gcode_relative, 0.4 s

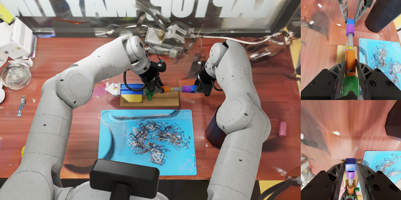R 553 -156 82, -6 28 -96, -98 -19 0, 26. L 526 -18 87, -6 -50 -86, -96 -20 19, 26. Camera 0 -62 1121, 41 7 -91, 17 -98 0

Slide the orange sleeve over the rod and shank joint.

T1 G91 G1 X-0.4 Y0.4 Z-0.1 A0.0 B0.0 C0.0 S0.0
T2 G91 G1 X-0.3 Y0.3 Z0.8 A0.0 B-0.2 C0.1 S0.0
